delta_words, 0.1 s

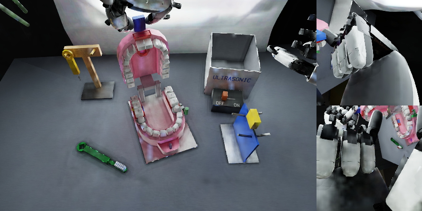R 235 250 273, -27 82 50, 87 43 -23, 53, tips 38 111 71, 39 34 79, 25 72 4, 39 72 -9, 54 69 -26. L -53 236 392, 0 100 5, 96 -1 30, 24, tips 31 -92 68, 31 -44 70, 17 -69 6, 32 -69 -7, 46 -70 -20. Camera 485, -4 81 59, 100 5 0

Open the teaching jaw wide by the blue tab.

R right 0 tipaway 0 open 5t500499500i500501500 L left 7 down 6 away 21 tipnear 1 ccw 1 close 24t500500500i500500500
